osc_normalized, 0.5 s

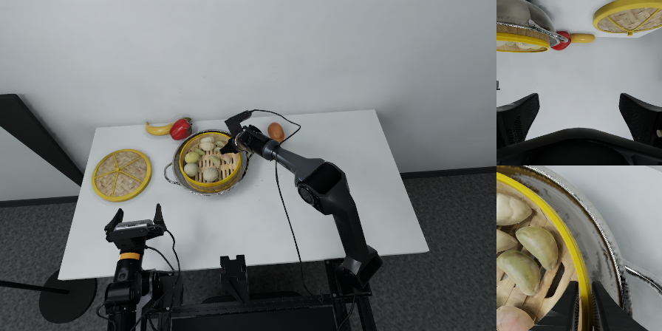R 460 29 86, 48 24 -84, 44 -90 0, 9. L 183 303 191, 97 6 -22, -6 100 -1, 100. Camera -97 1 914, 49 -2 -87, -6 -100 -2

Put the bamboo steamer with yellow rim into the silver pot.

[-0.003, -0.002, -0.016, 0.000, 0.000, 0.000, 1.00, 0.000, 0.000, 0.000, 0.000, 0.000, 0.000, -1.00]
